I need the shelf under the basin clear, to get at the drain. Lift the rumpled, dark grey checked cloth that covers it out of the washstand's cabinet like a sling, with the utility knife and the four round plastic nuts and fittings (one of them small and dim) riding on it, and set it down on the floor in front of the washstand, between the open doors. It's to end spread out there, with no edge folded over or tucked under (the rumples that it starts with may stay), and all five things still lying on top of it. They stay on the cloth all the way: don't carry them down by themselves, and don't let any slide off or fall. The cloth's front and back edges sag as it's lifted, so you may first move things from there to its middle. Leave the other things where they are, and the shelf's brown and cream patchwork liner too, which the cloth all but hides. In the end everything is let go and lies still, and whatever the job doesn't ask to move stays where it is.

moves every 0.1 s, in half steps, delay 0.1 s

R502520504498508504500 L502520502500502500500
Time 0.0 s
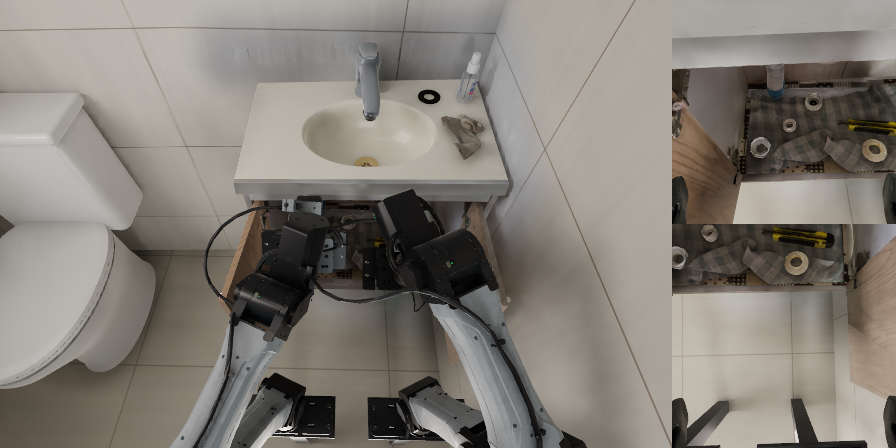C555 R526649327503590544600500494098 L484649348503556583600502495098

R502540508497518510500 L506538502498506500500
R505560514497528518494 L510564505498510500500
R507568516499534524494 L510570505500512500500
R507578518502540530492 L512586505498516502494
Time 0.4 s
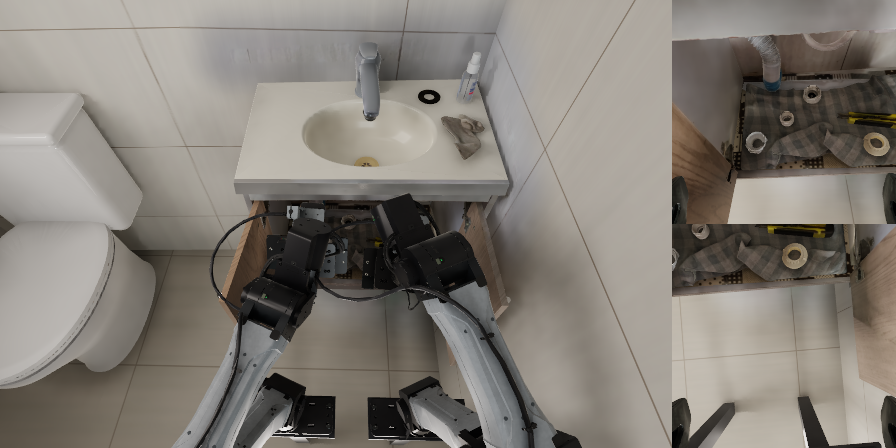C555 R527657329503591542599503486094 L485657349504558582600502494098

R505588522502542534495 L514598507496518502494
R504596530502546536493 L517612511496522502494
R504602534502548538495 L519618511496524502500
R504604538502550538492 L521620513494526502495
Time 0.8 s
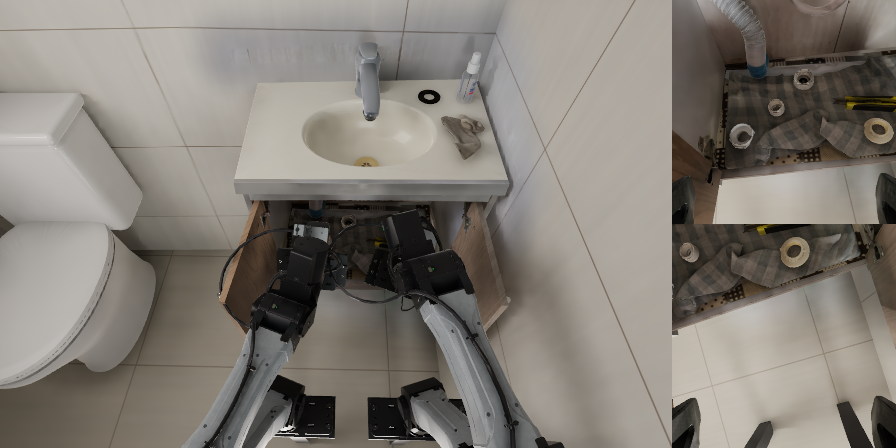C555 R528673335498590544592519465085 L487675351510558581599501487091

R506606538502552538494 L523620515494526504500
R506600542502554536492 L523612519492526504500
R508602544498554532495 L523610517490526505500
R508598548493556528493 L524598531492526504494
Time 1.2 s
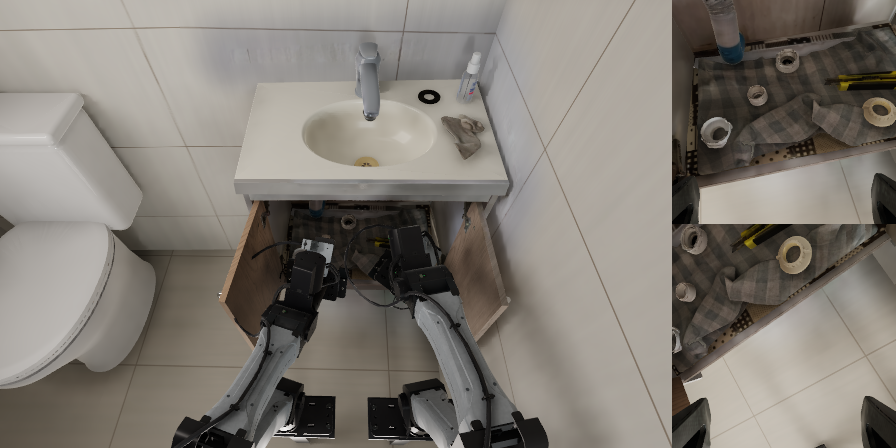C555 R530691344495587549575535444075 L490694355519559578597500477087

R511594550489560529495 L524592543494526504494
R515588557486564533492 L523592557492526504495
R517586561484570537495 L523592565492526504500
R516582569484570545493 L524580579494526502500
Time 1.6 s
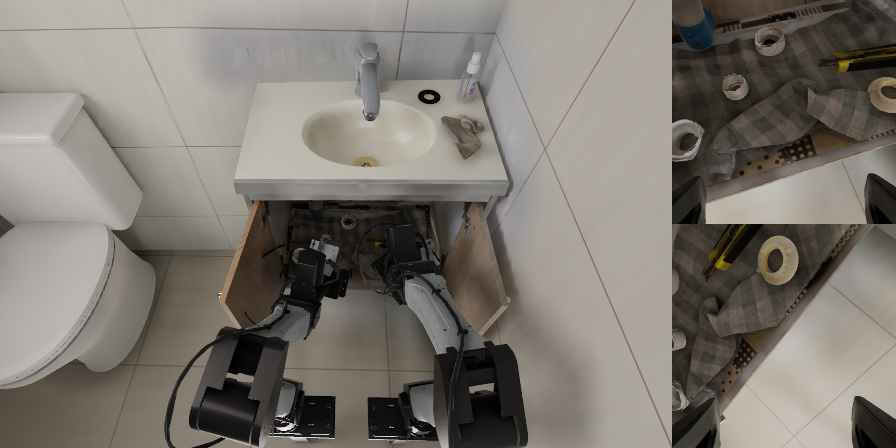C555 R531707353497589545551540424065 L492712363526563573594500467080

R510570582491570549495 L529558601500528502500
R509554600499564550493 L528540615504526500494
R507548604503558548495 L528536617506524500494
R509546604504548540494 L526528619508522500495
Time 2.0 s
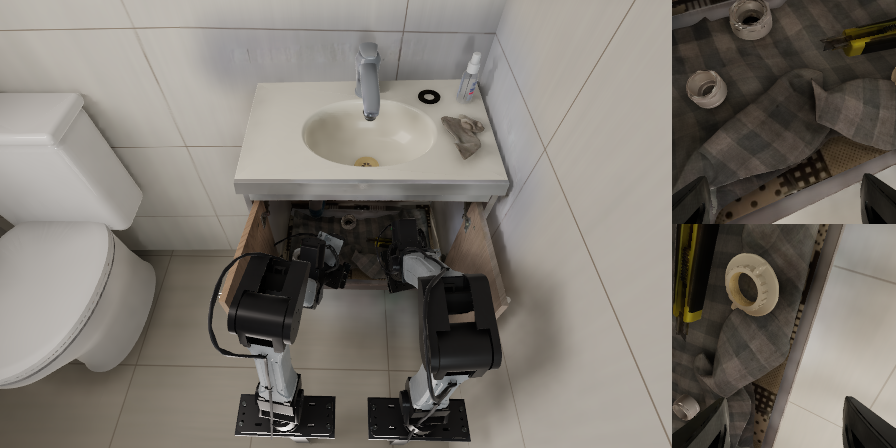C555 R534723365492591540513541410056 L496726377532568566591498458075

R509544604504538532500 L524524623508522500500
R516542613497528524495 L521520629506520500500
R522538623491520518500 L517520631506518502500
R524530613491514513500 L516514617506516500500
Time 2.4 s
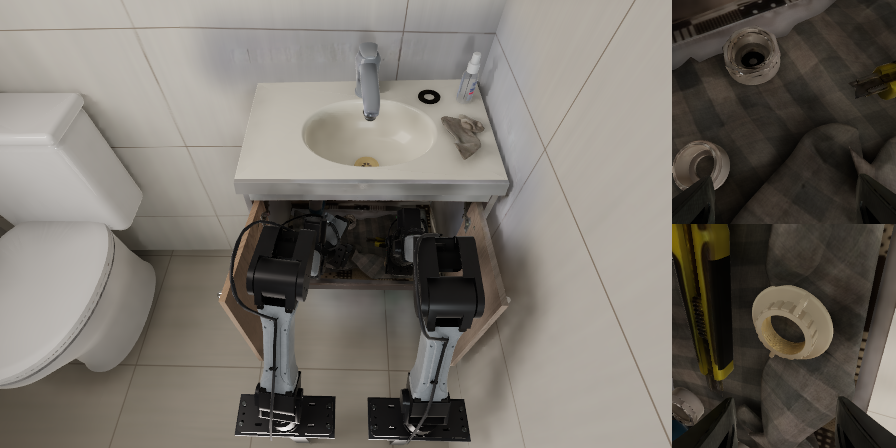C555 R537733381487591540490539408050 L499733396538568563587498451071

R521524599493510510500 L513510601506514500500
R514514569494508508500 L510506576506512500500
R511508552498506506500 L507502560506510500500
R508502530500504504500 L504500538506508500500
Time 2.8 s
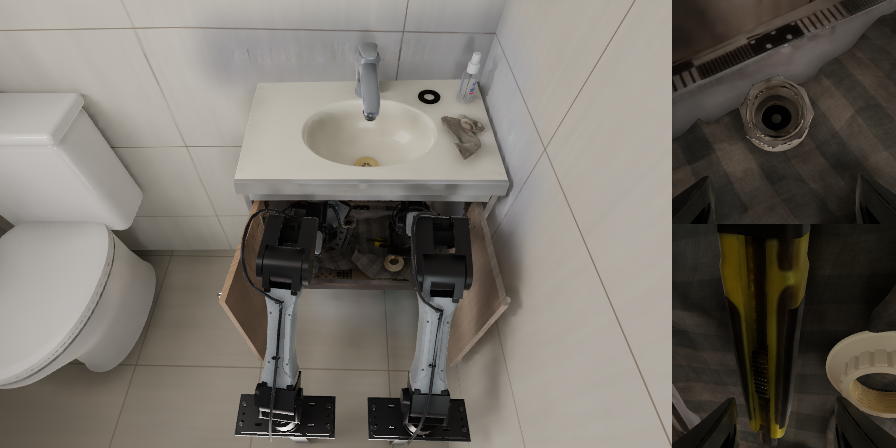C555 R539738394485593534484532407049 L501736411541568561584498446071

R507498520 L501498524506506500500
R507498514 L501496516506504500500
R507498512 L499496516504504500500
R507500512 L499496516
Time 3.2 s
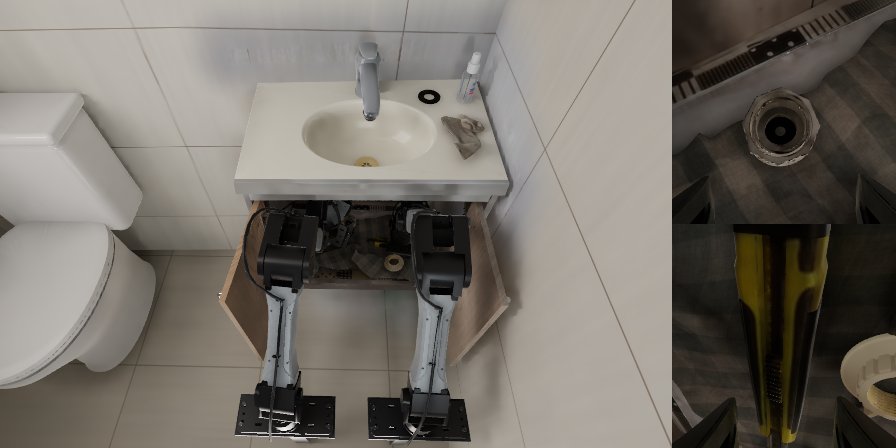C555 R540738396484593534484532407049 L501736412541568561584498445071

R507500512 L499496516506504500500
R505500510 L499498512
R502500506 L500500506
L502498506
